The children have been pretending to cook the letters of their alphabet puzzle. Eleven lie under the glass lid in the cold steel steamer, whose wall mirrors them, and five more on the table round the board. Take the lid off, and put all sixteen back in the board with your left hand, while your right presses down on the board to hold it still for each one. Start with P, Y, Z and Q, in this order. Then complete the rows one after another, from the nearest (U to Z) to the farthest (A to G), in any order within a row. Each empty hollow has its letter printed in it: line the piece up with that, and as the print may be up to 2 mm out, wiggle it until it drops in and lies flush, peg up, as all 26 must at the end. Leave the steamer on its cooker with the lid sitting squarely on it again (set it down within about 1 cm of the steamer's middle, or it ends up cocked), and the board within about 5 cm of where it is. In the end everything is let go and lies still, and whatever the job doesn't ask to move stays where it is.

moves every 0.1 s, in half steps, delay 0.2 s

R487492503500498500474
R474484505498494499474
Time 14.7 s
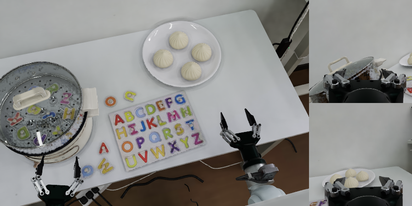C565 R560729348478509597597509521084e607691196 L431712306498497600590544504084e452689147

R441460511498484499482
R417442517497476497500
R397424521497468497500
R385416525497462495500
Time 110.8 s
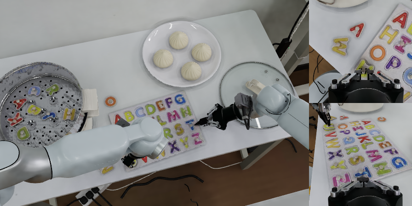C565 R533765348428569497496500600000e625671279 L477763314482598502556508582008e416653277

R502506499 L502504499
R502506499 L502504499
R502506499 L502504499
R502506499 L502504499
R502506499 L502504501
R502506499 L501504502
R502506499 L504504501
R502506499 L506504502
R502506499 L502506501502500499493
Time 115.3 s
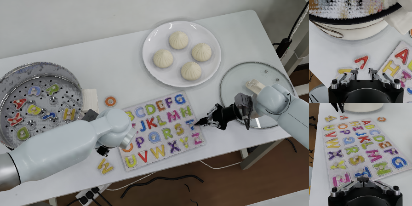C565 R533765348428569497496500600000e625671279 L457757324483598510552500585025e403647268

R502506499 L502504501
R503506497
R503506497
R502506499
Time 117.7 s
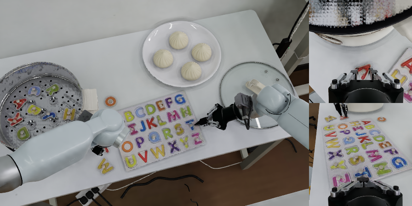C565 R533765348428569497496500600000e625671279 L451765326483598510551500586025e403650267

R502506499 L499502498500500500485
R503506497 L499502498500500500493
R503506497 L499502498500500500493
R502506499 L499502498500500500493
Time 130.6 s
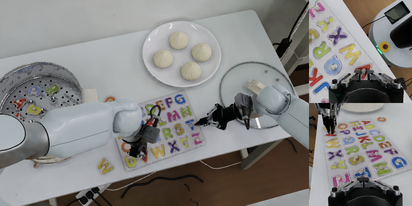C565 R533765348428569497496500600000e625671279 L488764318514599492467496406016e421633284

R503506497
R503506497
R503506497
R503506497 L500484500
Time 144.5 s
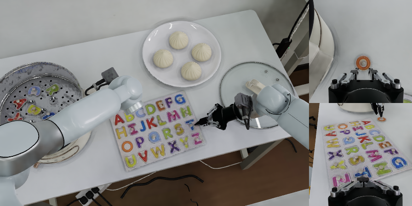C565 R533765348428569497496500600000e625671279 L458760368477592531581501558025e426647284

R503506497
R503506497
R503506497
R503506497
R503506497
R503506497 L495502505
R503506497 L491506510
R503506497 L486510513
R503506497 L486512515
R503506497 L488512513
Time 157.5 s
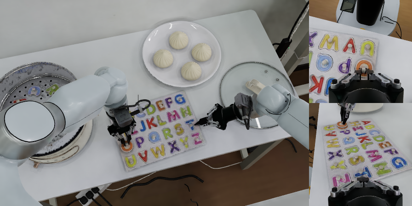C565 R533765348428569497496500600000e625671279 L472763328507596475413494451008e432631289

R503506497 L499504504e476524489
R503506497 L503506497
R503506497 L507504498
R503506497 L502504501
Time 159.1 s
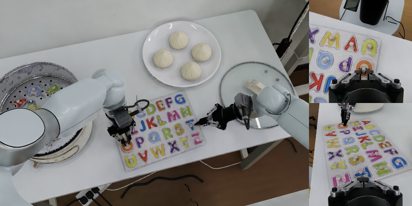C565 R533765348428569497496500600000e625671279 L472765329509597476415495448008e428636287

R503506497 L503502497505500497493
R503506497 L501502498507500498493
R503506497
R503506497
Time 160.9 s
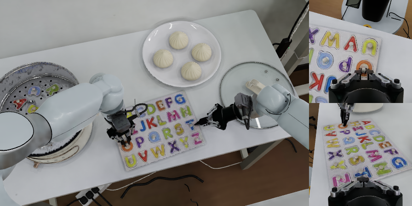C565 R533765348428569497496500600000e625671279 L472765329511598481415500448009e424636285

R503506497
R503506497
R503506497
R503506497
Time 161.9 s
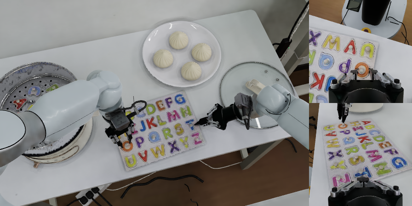C565 R533765348428569497496500600000e625671279 L471760327511597480416498446025e421633284

R503506497 L460366533499462496500
R503506497 L456368533499458496500
R503506497 L451372536499454496500
R503506497 L443376540499452496500
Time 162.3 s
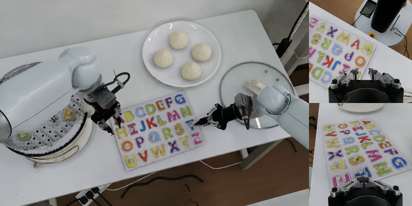C565 R533765348428569497496500600000e625671279 L464732332519596482434499425025e411618277

R503506497 L426394550502450494500
R503506497 L409410560502448494500
R503506497 L391442565500448494500e484478477
R503506497 L387462573502448492500e492490490
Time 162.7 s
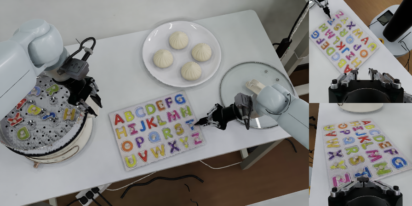C565 R533765348428569497496500600000e625671279 L452710339527595488464499407025e403609269

R503506497 L374482573503448497500
R503506497 L375490571501450496500
R503506497 L378506568502454494500
R503506497 L379514571502456494500
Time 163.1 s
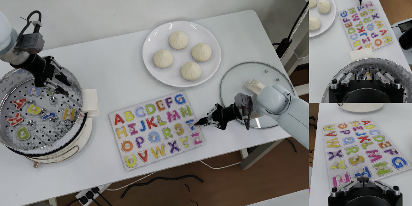C565 R533765348428569497496500600000e625671279 L429704353534594500499500400025e401609267

R503506497 L413554551501462496500
R503506497 L443592534503466497500
R503506497 L478596511501478496500
R503506497 L495578503501486498500
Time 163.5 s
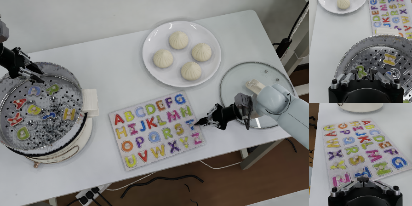C565 R533765348428569497496500600000e625671279 L409711364536593511528501404025e403619271

R503506497 L505542504501494498500
R503506497 L506524502e508506508
R503506497 L505508505e508498508
R503506497 L497502503
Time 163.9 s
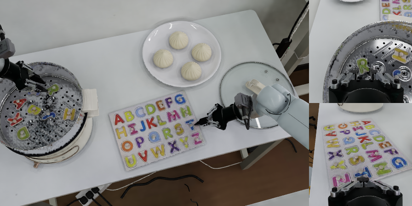C565 R533765348428569497496500600000e625671279 L407725365536592514536500407025e403627272

R503506497 L499494504
R503506497 L501494504
R503506497 L503494505
R503506497 L501494504
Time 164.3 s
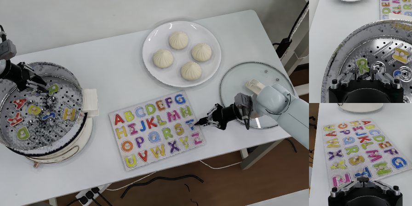C565 R533765348428569497496500600000e625671279 L408726364536592513536500407025e404627273

R503506497 L501494504
R503506497 L501496502
R503506497
R503506497
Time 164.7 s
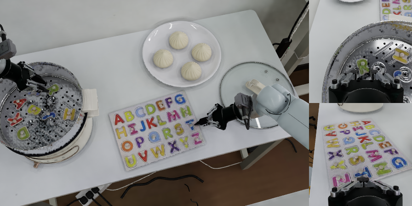C565 R533765348428569497496500600000e625671279 L408726365536592514536500407025e404627273

R503506497
R503506497
R503506497
R503506497 L506504502
R503506497 L514506504
R503506497 L519510505
R503506497 L525514507
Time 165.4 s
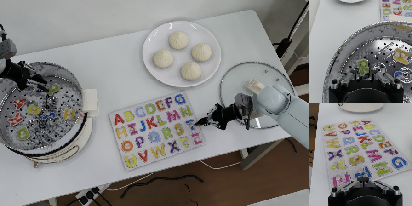C565 R533765348428569497496500600000e625671279 L408725365536592514536501407025e404627273

R503506497 L524518504
R503506497 L518520501
R503506497 L512518501
R503506497 L508516500
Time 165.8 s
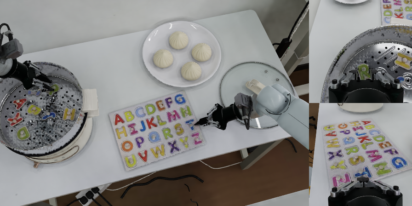C565 R533765348428569497496500600000e625671279 L411727367536592515536501407025e405628274

R503506497 L502512501
R503506497 L502510501
R503506497 L502506501500500500475
R503506497 L504506499500500500475
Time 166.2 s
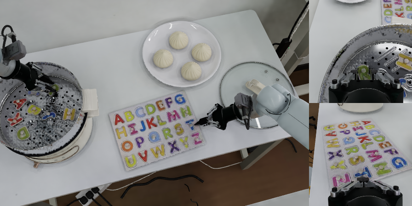C565 R533765348428569497496500600000e625671279 L412730367536592515536501407025e406629274

R503506497 L504504499500500500485
R503506497 L503504497498500499493
R503506497 L503504497498500499493
R503506497 L502504499498500499493
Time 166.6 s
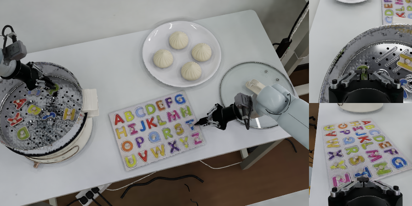C565 R533765348428569497496500600000e625671279 L412730367536592515536501407008e406629274

R503506497 L502490499
R503506497 L502476499
R503506497 L501438498499496504493
R503506497 L496406501498490508493
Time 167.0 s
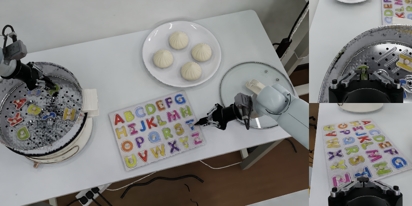C565 R533765348428569497496500600000e625671279 L413729367536592514536500407008e406628274

R503506497 L515384500499484512493e483392472
R503506497 L535382495496480514493e490386470
R503506497 L577420477493478517493
R503506497 L608460469493474517493
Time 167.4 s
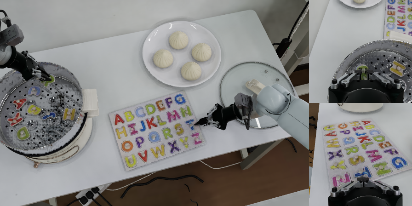C565 R533765348428569497496500600000e625671279 L414712367528595515546501411008e403614270

R503506497 L619490460491480512493
R503506497 L602496468492482508493
R503506497 L585500478494482507493e566426524
R503506497 L575504477493482509493e597404533
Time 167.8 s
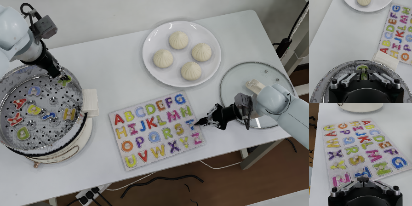C565 R533765348428569497496500600000e625671279 L433704362516598515562502422008e405600267

R503506497 L563512476494480513493
R503506497 L565520474494476513493
R503506497 L581536470495474509493e613452533
R503506497 L587544472495470509493
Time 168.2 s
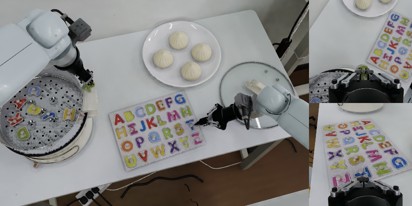C565 R533765348428569497496500600000e625671279 L450706358510599513574501433008e421586273

R503506497 L587560470498468506493
R503506497 L591570471501466502493
R503506497 L596582466504468499493
R503506497 L600586467507470498493e503566536
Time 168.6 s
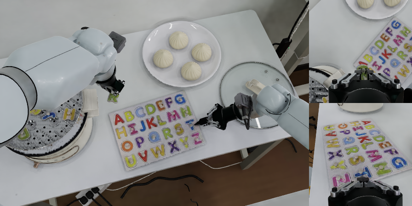C565 R533765348428569497496500600000e625671279 L468716353503599514588504453008e439583280

R503506497 L601586465509470496493e484588537
R503506497 L605588465510470492493
R503506497 L608588463512472495493
R503506497 L605588465511474497493e487658532
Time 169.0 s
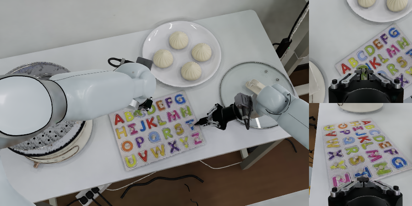C565 R533765348428569497496500600000e625671279 L486732349499598522597507476008e441597287

R503506497 L599592465510480494493e486678521
R503506497 L582596473508480494493
R503506497 L546584484505484495493
R503506497 L523570492503492497493e505596491
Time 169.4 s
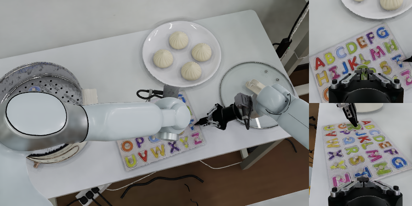C565 R533765348428569497496500600000e625671279 L504750343495595531599508493008e440624292

R503506497 L501542502e500556492
R503506497 L500528500
R503506497 L499510504
R503506497 L499504504
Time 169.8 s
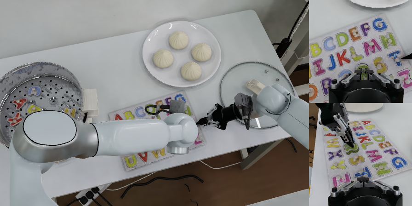C565 R533765348428569497496500600000e625671279 L509762341494594532600506499008e441642291

R503506497
R503506497
R503506497
R503506497
R503506497
R503506497
R503506497
R503506497
R503506497
R503506497
R503506497
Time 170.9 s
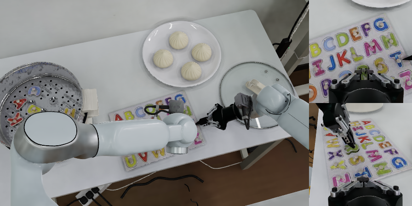C565 R533765348428569497496500600000e625671279 L508762342495594533600506499008e441643291

R503506497 L501502498500496500493
R503506497 L501502498502494499493
R503506497 L501502496
R503506497 L501502498
R503506497
R503506497 L498502501
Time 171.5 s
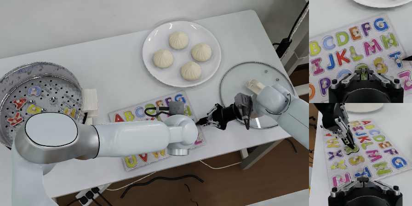C565 R533765348428569497496500600000e625671279 L509763341495594533600505501008e441644290

R503506497 L498502501
R503506497 L498504501
R503506497
R503506497
R503506497 L499502502
R503506497 L499502504
R503506497 L502502501
R503506497 L504502499
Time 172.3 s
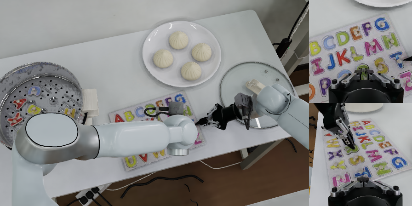C565 R533765348428569497496500600000e625671279 L508763342494594533600505502008e441644290

R503506497 L502502501
R503506497 L499502502501500496493
R503506497 L500500500503500497493
R503506497 L501500498505500497493
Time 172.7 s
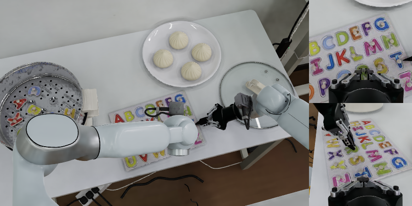C565 R533765348428569497496500600000e625671279 L509764342495594534600505502008e441645290

R503506497 L501500498505500497493
R503506497 L500502500505500495493
R503506497
R503506497
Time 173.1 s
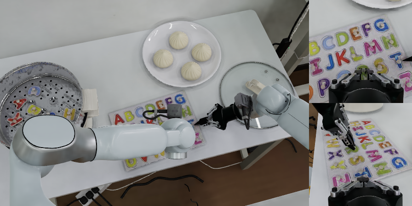C565 R533765348428569497496500600000e625671279 L509764342497593537600503502008e439645290

R503506497
R503506497
R503506497
R503506497
R503506497
R503506497
R503506497
R503506497
R503506497
R503506497
R503506497
R503506497 L500500500500500500518
R503506497 L500500500500500500518
R503506497 L500500500500500500515
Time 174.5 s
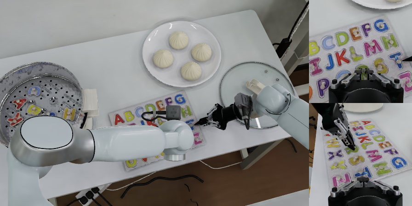C565 R533765348428569497496500600000e625671279 L509764342498593538600502502009e438646289

R503506497
R503506497
R503506497
R503506497
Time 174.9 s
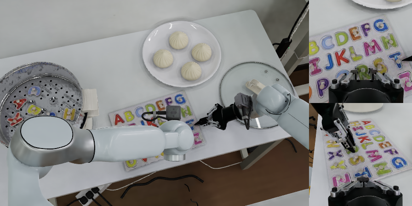C565 R533765348428569497496500600000e625671279 L509764342498593538600502502025e438645289

R503506497 L498486499
R503506497 L498472499
R503506497 L489438501498500499500
R503506497 L479412502
R503506497 L446400508496500499500
R503506497 L423406502492500498500
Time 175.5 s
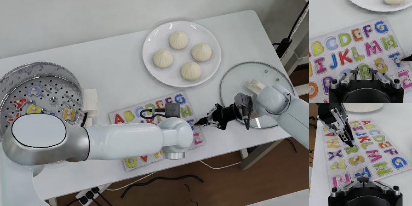C565 R533765348428569497496500600000e625671279 L507757341497593536600502502025e434641289

R503506497 L403408505494498500500
R503506497 L406408503494498498500
R503506497 L406410501492500498500e413456445
R503506497 L405410505492498498500e419464440
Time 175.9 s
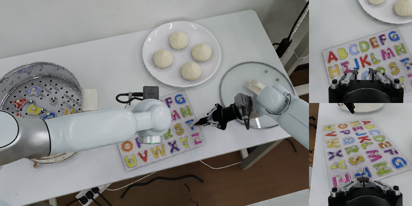C565 R533765348428569497496500600000e625671279 L490739341498595531600502503025e419627283

R503506497 L408412502490498497500
R503506497 L408408504490498499500
R503506497 L400412508492498500500
R503506497 L398416509494498500500
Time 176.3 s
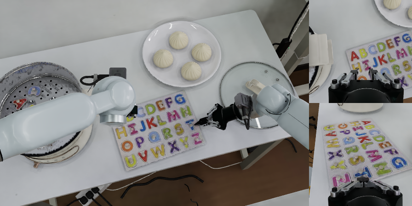C565 R533765348428569497496500600000e625671279 L471723340498597523600501503025e404618272

R503506497 L403434507494496498500
R503506497 L413448507494498498500
R503506497 L426468505494498498500e534364480
R503506497 L421472507496498505500e574338493
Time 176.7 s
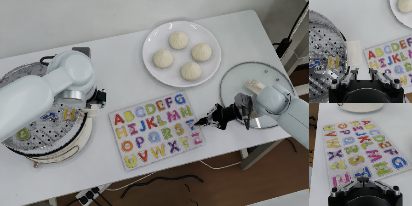C565 R533765348428569497496500600000e625671279 L452709340500599517600500504025e398607262

R503506497 L408492502496498507500
R503506497 L394508502496496507500
R503506497 L409552500495496505500
R503506497 L435586501495498503500e511534536
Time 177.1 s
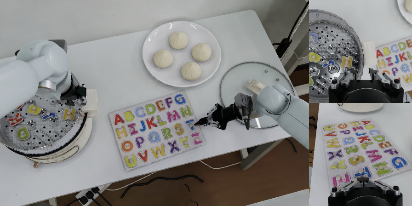C565 R533765348428569497496500600000e625671279 L439707341501599513600499504025e409583262

R503506497 L474590495494498498500e508544539
R503506497 L489572493
R503506497 L499542502
R503506497 L501528498
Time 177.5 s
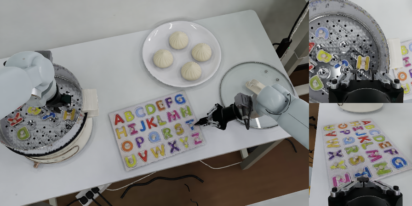C565 R533765348428569497496500600000e625671279 L428721341499599510600500506025e413585267

R503506497 L502510501
R503506497 L502504501
R503506497
R503506497
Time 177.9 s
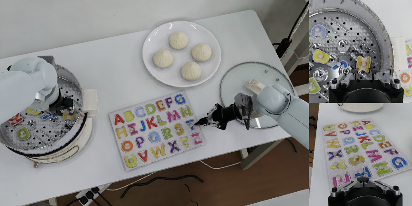C565 R533765348428569497496500600000e625671279 L428725341499599510600500506025e413588269

R503506497
R503506497
R503506497
R503506497
R503506497
R503506497
R503506497
R503506497
R503506497
R503506497 L499502504
R503506497 L500506508
R503506497 L499510510
R503506497 L501512513
R503506497 L501512513
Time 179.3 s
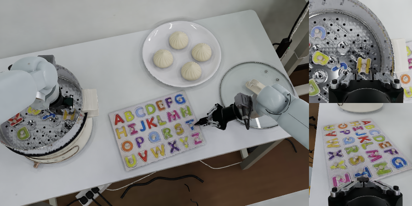C565 R533765348428569497496500600000e625671279 L428726342499599510600500506025e414589270

R503506497 L499512510
R503506497 L500512506
R503506497 L501512502
R503506497 L501508502
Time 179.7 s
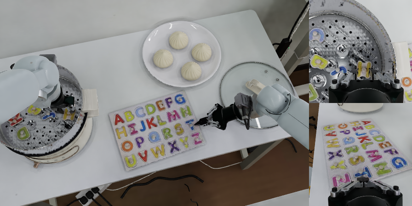C565 R533765348428569497496500600000e625671279 L428729344499599510600500506025e414592272

R503506497 L499504504
R503506497 L501502504500500500475
R503506497 L502500501500500500475
R503506497 L502500499500500500485
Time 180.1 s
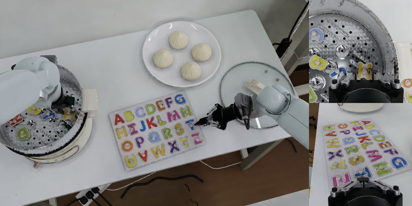C565 R533765348428569497496500600000e625671279 L427730344499599510600500506025e414593273

R503506497 L500500500500500500493
R503506497 L500498500500500500493
R503506497 L500498500500500500493
R503506497 L500486500
R503506497 L500472500
R503506497 L499440502500514500493
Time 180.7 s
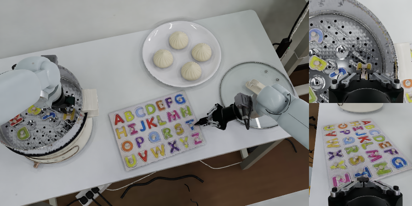C565 R533765348428569497496500600000e625671279 L428730344499600510600500505009e415592272

R503506497 L499418504502528501493
R503506497 L500402508502542499493
R503506497 L493398502502554501493e564414480
R503506497 L504412499503556503493
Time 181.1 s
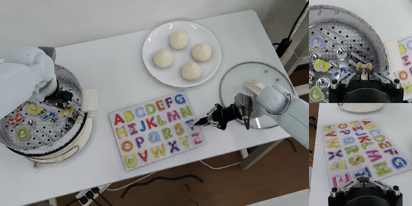C565 R533765348428569497496500600000e625671279 L429719344502599510600499490009e417585269

R503506497 L530430498502556501493
R503506497 L562462494501558498493
R503506497 L571482497502558499493e538480504
R503506497 L577498492501558498493e538488513
